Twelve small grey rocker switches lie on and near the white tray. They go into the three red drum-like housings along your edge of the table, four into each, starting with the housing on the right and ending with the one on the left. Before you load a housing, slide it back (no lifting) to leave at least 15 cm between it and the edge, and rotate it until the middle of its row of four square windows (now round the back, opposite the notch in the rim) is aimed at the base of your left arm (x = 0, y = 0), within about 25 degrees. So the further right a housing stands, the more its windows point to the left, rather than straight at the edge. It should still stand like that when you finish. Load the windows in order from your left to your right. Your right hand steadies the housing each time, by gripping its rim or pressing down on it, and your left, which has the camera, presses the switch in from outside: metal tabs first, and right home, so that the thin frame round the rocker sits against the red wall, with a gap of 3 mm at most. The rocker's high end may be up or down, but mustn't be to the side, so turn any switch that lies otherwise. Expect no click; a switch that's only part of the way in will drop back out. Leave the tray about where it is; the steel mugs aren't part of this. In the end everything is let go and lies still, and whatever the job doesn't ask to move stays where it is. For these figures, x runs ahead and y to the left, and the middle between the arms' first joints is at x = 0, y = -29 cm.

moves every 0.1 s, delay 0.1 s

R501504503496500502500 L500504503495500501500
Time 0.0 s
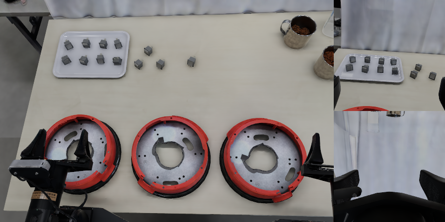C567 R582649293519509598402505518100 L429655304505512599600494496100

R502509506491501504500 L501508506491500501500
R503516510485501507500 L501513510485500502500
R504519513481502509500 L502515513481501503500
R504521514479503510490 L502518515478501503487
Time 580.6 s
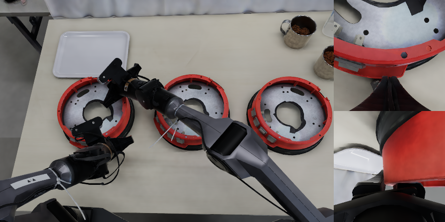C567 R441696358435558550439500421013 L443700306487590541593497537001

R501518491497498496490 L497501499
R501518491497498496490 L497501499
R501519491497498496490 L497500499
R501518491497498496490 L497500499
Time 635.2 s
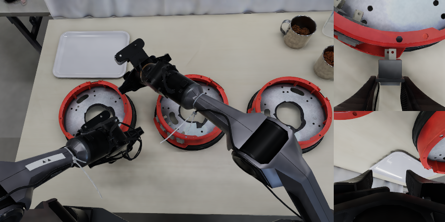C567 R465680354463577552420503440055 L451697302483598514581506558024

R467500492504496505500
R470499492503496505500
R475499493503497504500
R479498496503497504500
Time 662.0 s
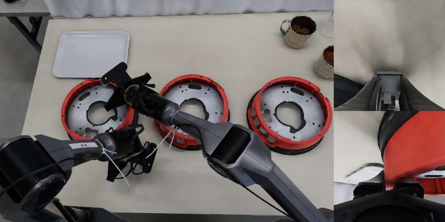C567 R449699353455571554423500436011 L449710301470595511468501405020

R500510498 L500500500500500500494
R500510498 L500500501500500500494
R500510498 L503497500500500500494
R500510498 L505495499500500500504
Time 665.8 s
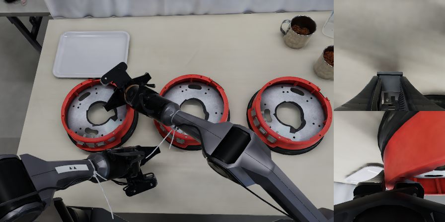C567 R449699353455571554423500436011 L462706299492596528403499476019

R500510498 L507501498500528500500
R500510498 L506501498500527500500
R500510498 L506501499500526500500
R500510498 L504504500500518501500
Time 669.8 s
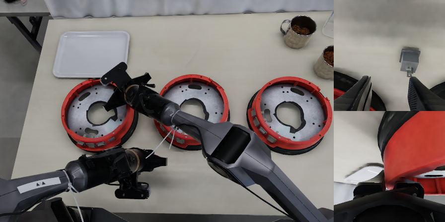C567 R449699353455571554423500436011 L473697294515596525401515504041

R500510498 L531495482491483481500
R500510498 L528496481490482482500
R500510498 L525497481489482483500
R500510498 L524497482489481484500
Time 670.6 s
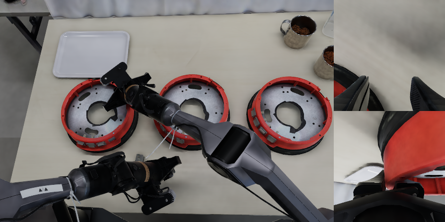C567 R449699353455571554423500436011 L488696284539590517418543462043

R500510498 L518497489488479487500
R500510498 L517497491489479487500
R500510498 L515497493489478488500
R500510498 L513497495489478489500
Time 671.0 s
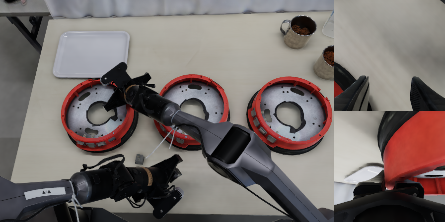C567 R449699353455571554423500436011 L492696281547587517435547441043

R500510498 L512497496489478489500
R500510498 L512497496488478489500
R500510498 L512497496488478488500
R500510498 L511496496488478488500
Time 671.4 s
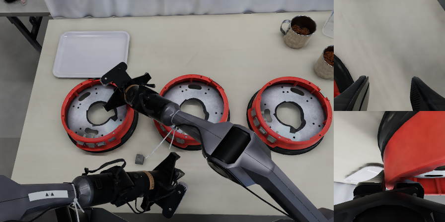C567 R449699353455571554423500436011 L495696280552583519456545423043

R500510498 L511496496488479488500
R500510498 L511495496487479488500
R500510498 L510495497487479488500
R500511498 L509495498487479488500
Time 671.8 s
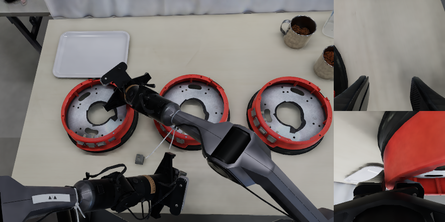C567 R449699353455571554423500436011 L498695279556580522481538410043

R500510498 L508496499489480488500
R500510498 L507496501489479488500
R500510498 L505496503489478489500
R500510498 L503496504489477489500
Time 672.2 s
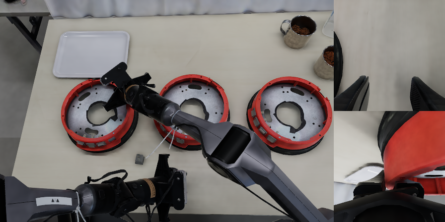C567 R449699353455571554423500436011 L499695279560576526505528404043

R500510498 L501496505490477489500
R500510498 L500497507490477489500
R500510498 L498498509491477490500
R500510498 L497498509491477490500
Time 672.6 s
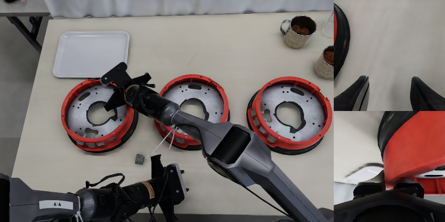C567 R449699353455571554423500436011 L498695280560573533531517406043

R500510499 L494498510492476491500
R500510498 L492499511492476491500
R500510498 L490500512493476491500
R500510498 L488500512493475491500
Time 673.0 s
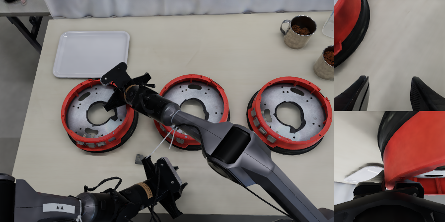C567 R449699353455571554423500436011 L495696284557571542554507416043

R500510498 L486500512494475491500
R500510498 L484500513495475491500
R500510498 L481501514496475492500
R500510498 L479501514497474493500
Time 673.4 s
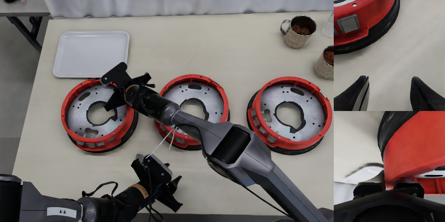C567 R449699353455571554423500436011 L490697287550569553575497433043

R500510498 L476502514498474493500
R500510498 L473502515499474494500
R500510498 L470502515500474494500
R500510498 L468501514501475495500
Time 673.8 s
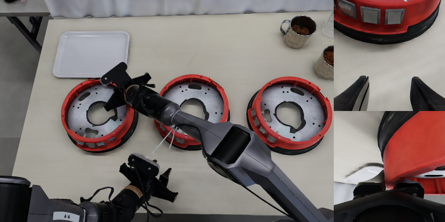C567 R449699353455571554423500436011 L482698291537567564590492456043

R500510498 L477500510501482496500
R500510498 L479501508502485498500
R500510498 L480501506502487500500
R500510498 L480501506503488500500
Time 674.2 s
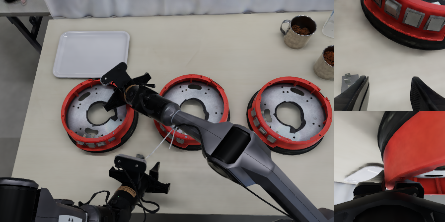C567 R449699353455571554423500436011 L474698294526566571596491473043

R500510498 L481501506503489500500
R500510498 L485501505502491500500
R500510498 L489501504502494501500
R500510498 L490502503502496502500
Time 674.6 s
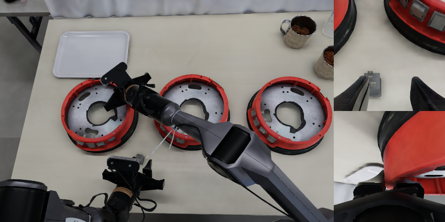C567 R449699353455571554423500436011 L469699295518565574598493482043

R500510498 L491503502502497503500
R500510498 L491503502501498504500
R500510498 L492503501501498504500
R500510498 L494502501501498503500
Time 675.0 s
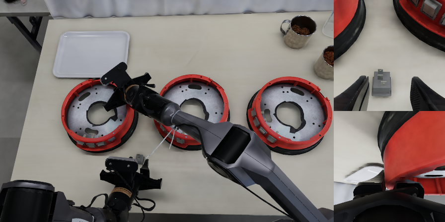C567 R449699353455571554423500436011 L466701296514565575599497484043

R500510498 L495501501
R500510498 L498499501
R500510498
R500510498
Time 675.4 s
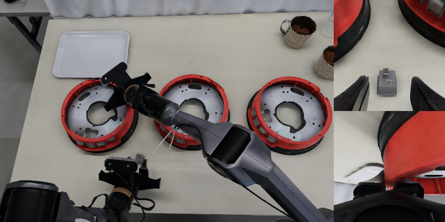C567 R449699353455571554423500436011 L465701296513565575599498485043

R500510498
R500510498
R500510498
R500510498
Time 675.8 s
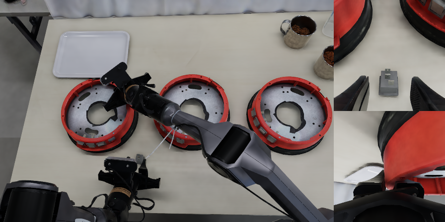C567 R449699353455571554423500436011 L465701296512565575599499486043

R500510498
R500510498
R500510498
R500510498
R500510498
R500510498 L502505505500500501500
R500510498 L503510510
R500510498 L503510510501500501500
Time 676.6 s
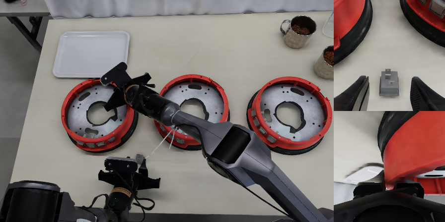C567 R449699353455571554423500436011 L465702297511565576599501485043

R500511498 L503510508500500500494
R500510498 L503510506500499499494
R500510498 L502509506
R500510498 L502509506
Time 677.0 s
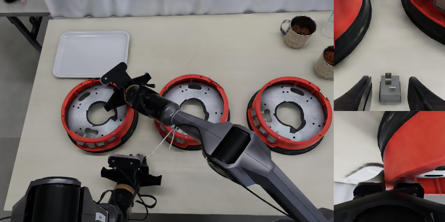C567 R449699353455571554423500436011 L465706299510565576599502485038

R500510498 L502507505
R500510498 L502507503
R500510498 L501508503
R500510498 L500507502
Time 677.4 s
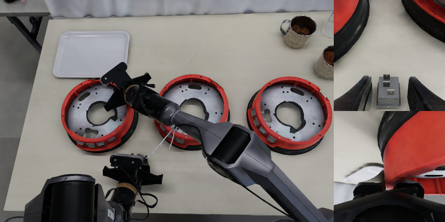C567 R449699353455571554423500436011 L466708300510565576599502485038

R500510498 L501504502
R500510498 L501502501
R500510498
R500510498
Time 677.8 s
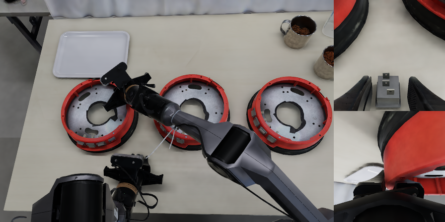C567 R449699353455571554423500436011 L466709300511565576599502485038

R500510498
R500510498
R500510498
R500510498
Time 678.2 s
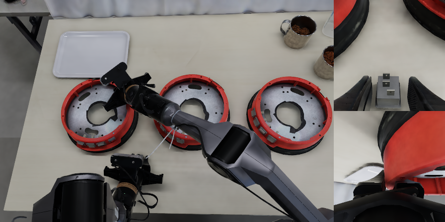C567 R449699353455571554423500436011 L466709300511565576599501485038

R500510498
R500510498
R500510498
R500510498
R500510498
R500510498 L500500501
R500510498 L500500502
R500510498
R500510498
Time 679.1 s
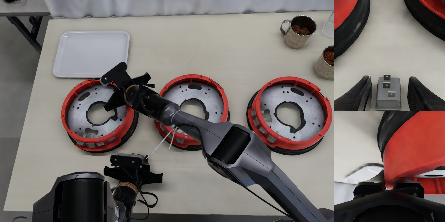C567 R449699353455571554423500436011 L466709301511565576599501486038

R500510498
R500510499
R500510498
R500510498 L500500500500501500494
R500510498 L500500500500501500494
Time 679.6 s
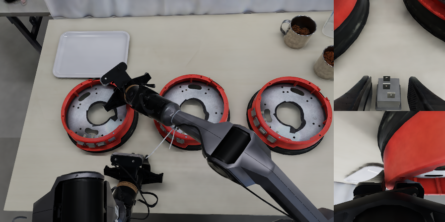C567 R449699353455571554423500436011 L466709301511565576599501486035

R500510498 L500500500500500500488
R500510498 L500500500500500500488
R500510498 L499500500500500500488
R500510498 L499500500500500500488
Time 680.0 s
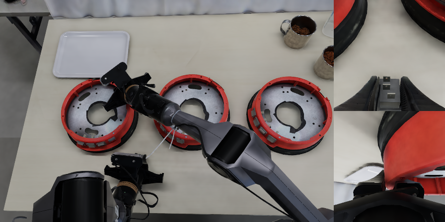C567 R449699353455571554423500436011 L466709301512565576599500485020

R500510498 L500500500500500500489
R500510498 L500500500500500500490
R500510498 L500500500500500500494
R500510498 L500500500500500500494
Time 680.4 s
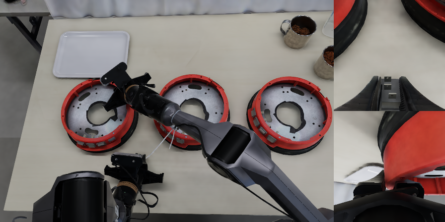C567 R449699353455571554423500436011 L466709301511565576599500485019

R500510498 L500495500500500500494
R500510498 L500491500500500500504
R500510498 L500492500
R500510498 L499495499
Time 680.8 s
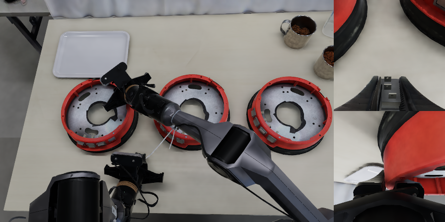C567 R449699353455571554423500436011 L467707301512564576599500485019

R500510498 L499499499
R500510498
R500510499
R500510498 L499500498
R500510498
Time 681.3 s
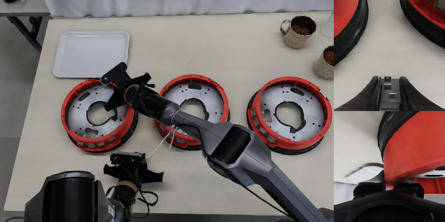C567 R449699353455571554423500436011 L466707301511564576599500485019

R500510498
R500510498
R500510498
R500510498
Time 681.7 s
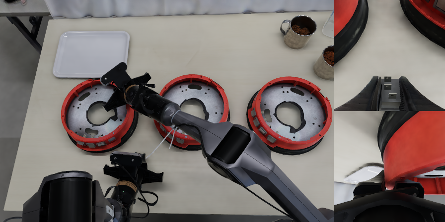C567 R449699353455571554423500436011 L466707301511564576599500485019

R500510498
R500510498
R500510498 L502491501499500499500
R500510498 L503483501497500497500
R500510498 L502482503492499493500
R500510498 L500486504487499489500
R500510498 L498490504484499485500
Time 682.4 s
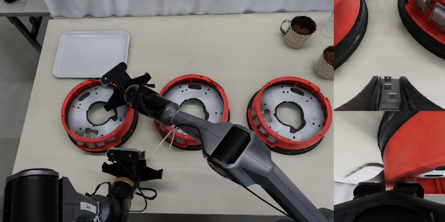C567 R449699353455571554423500436011 L467701302515569571599491488019

R500510498 L497492503483501484500
R500510498 L492495500482502486500
R500510498 L488496497481503487500
R500510498 L483503493478503493500
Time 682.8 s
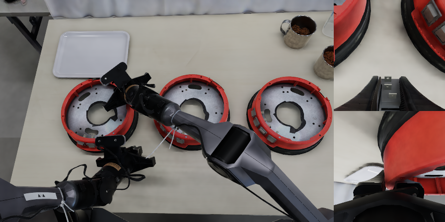C567 R449699353455571554423500436011 L464698303528577557595469495019

R500510498 L480508489476503499500
R500510498 L479511489475504503500
R500510498 L481509491476504503500
R500510498 L481508491477504504500
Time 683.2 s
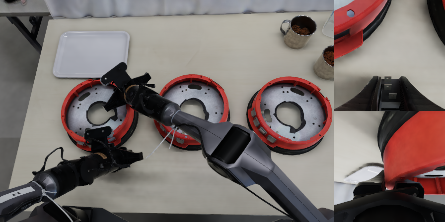C567 R449699353455571554423500436011 L457701300529589534595468503019

R500510498 L477510489476501506500
R500510498 L470511486475500509500
R500510498 L466510485475499510500
R500510498 L462507484475497510500
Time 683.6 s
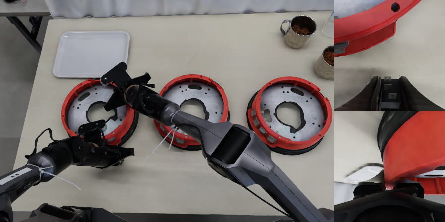C567 R449699353455571554423500436011 L449703297523597510596476510019

R500510498 L459506484476496511500
R500510498 L459505483477496511500
R500510498 L463504484480496510500
R500510498 L469503486483497509500
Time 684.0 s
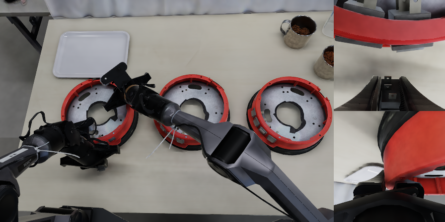C567 R449699353455571554423500436011 L436704292514598488598489519019

R500510498 L480502490488498506500
R501510498 L484506492491498505500
R500510498 L487509493493498504500
R500510499 L487510493493498504500
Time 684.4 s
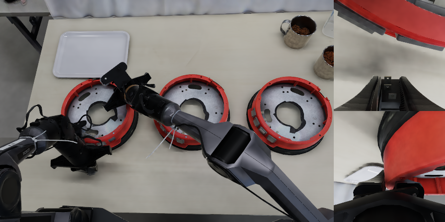C567 R449699353455571554423500436011 L431705290509597479597496522019

R500510498 L489509495494499503500
R500510498 L490508496495499503500
R500510498 L492506498497499502500
R500510498 L494507499
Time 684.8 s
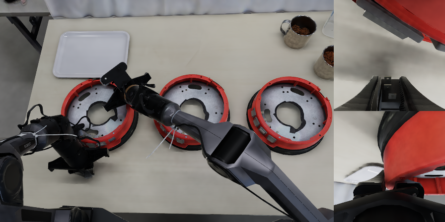C567 R449699353455571554423500436011 L429707288508596474597499523019

R500510498 L496509500
R500510498 L498509500
R500510498 L498508498
R500510498 L498507497
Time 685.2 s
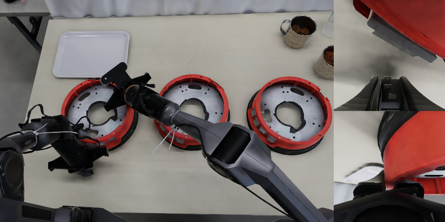C567 R449699353455571554423500436011 L428709289507597475597499524019

R500510498 L498505496
R500510498 L498504496
R500510498 L498503496497501501514
R500510498 L498503495497501501514
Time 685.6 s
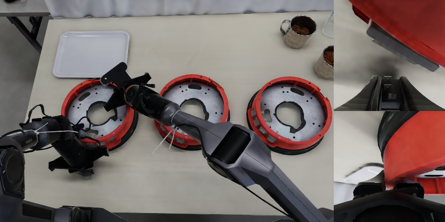C567 R449699353455571554423500436011 L428710289507597475597499524024

R500510498 L498503496498501501509
R500510498 L499502497
R500510498 L499502498
R500510498 L499501498
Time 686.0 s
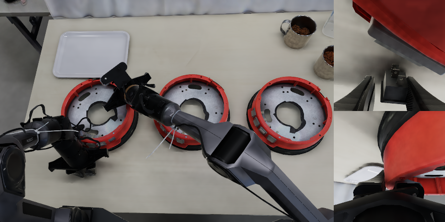C567 R449699353455571554423500436011 L428710288507596473597500524032

R501510498
R500510498
R500511498
R501510498
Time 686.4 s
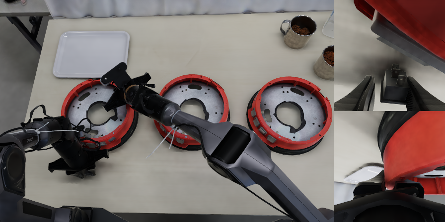C567 R449699353455571554423500436011 L427710288506596473597500524032

R500510498
R500510498
R500510498
R500510498
R500510498
R500510498
R500510498
R500510498
R501510498
R500511498 L500500501500500500510
R500510498 L500500501500500500510
R500510498 L500500500500500500505
R500510498
R500510498
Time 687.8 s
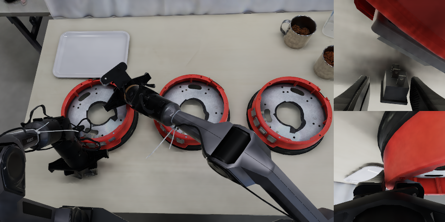C567 R449699353455571554423500436011 L427710288506596473597500524042

R500510498
R500510498 L500493502
R500510498 L500486504
R500510498 L500478504
R500510498 L500474504
R500510498 L500473497506500504500
R500510498 L501473491511500508500
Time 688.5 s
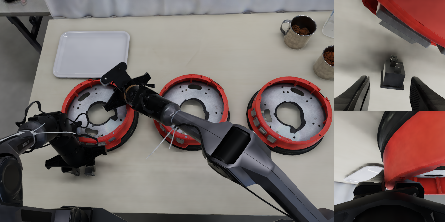C567 R449699353455571554423500436011 L427703289506597475597501524042

R500510498 L502481487516500510500
R501510498 L502489484516500509500
R500510498 L501497485518500506500
R500510498 L501501490518500504500
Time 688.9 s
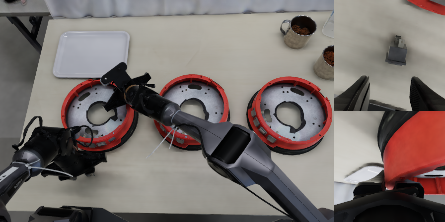C567 R449699353455571554423500436011 L428698284495600492597507524042

R501511498 L501502496515501502500
R500510498 L502503499513501500500
R500510498 L503504499513501499500
R500510498 L503504498514501499500
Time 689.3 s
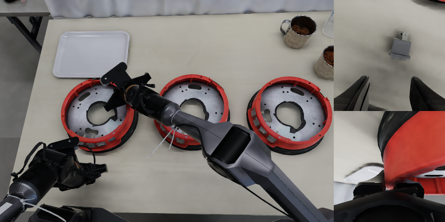C567 R449699353455571554423500436011 L428700281492599507597506525042

R500510498 L503504499513501498500
R500511498 L503504500511501498500
R500510498 L503502501507501498500
R500510498 L503500502504501499500
